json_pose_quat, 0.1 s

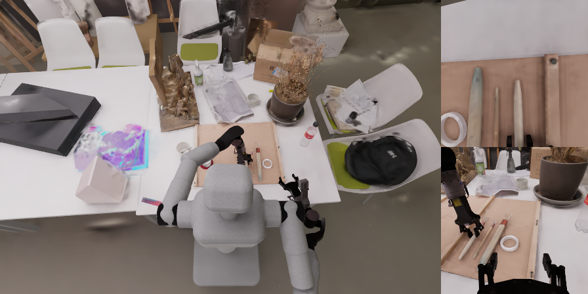R 249 -336 162, 93 23 -29, 23 -97 -3, 71. L 406 -130 24, -21 -27 -94, -5 96 -27, 24. Camera -181 23 1357, 47 0 -88, -1 -100 -1
{"right": {"position": [0.249, -0.336, 0.162], "rotation": [0.081, -0.800, -0.083, -0.589], "gripper": 0.071}, "left": {"position": [0.406, -0.130, 0.024], "rotation": [0.107, 0.011, -0.985, 0.138], "gripper": 0.024}}

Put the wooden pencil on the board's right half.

{"left": {"position": [0.404, -0.122, 0.048], "rotation": [0.107, 0.010, -0.984, 0.139], "gripper": 0.028}}
